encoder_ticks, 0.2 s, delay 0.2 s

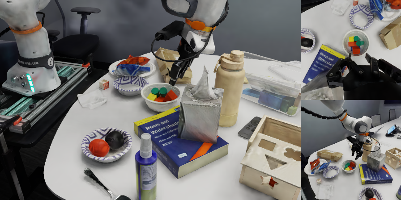R joints 8 24 -6 -112 11 118 9, 530 43 133, -31 11 -94, 25 97 3, 60. Camera 689 -820 577, -24 82 -52, 96 28 0
2135,2324,1978,775,2168,3395,2148,60

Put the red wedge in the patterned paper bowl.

2141,2335,1973,787,2163,3389,2155,60
